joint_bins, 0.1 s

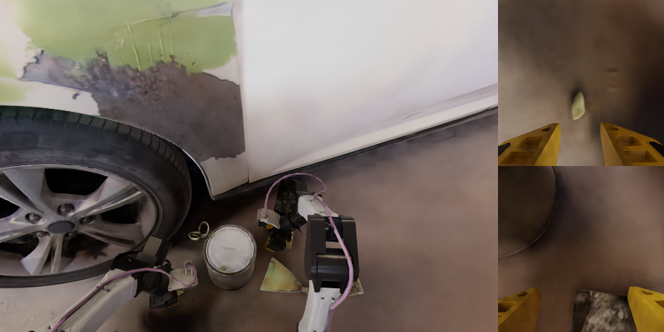R joints -4 115 74 -52 -34 -85, 349 -160 36, -1 56 -83, 98 -14 -11, 70. L joints -17 69 32 -45 13 57, 170 142 40, 6 -24 -97, -96 -27 1, 33. Camera -43 -56 872, 65 -4 -76, -2 -100 3

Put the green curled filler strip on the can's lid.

130 137 133 133 114 125 190 128 128 128 128 128 128 87
